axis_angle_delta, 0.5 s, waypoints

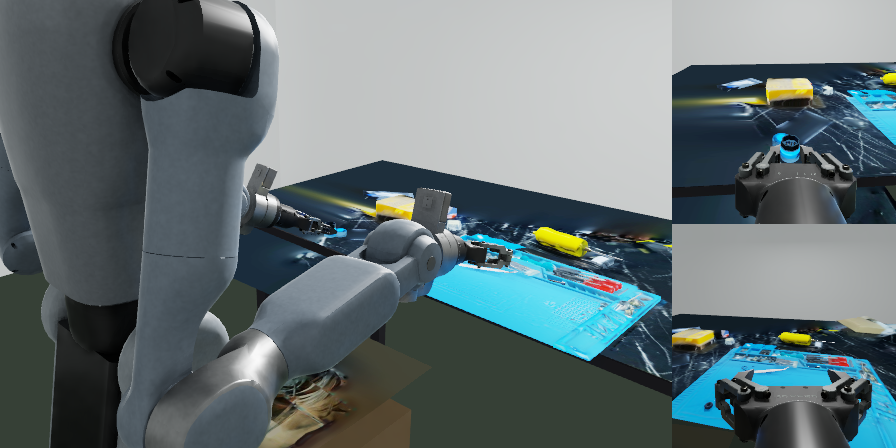R 537 -221 122, 95 12 -28, 13 -99 2, 103. L 613 213 27, 90 -12 -43, -13 -99 0, 29. Camera -352 -703 511, 69 64 -33, 68 -73 0

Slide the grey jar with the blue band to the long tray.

left position: 1.0 -10.2 -0.2; rotation: -0.01 -0.03 -1.00 6.9; gripper: 1.5
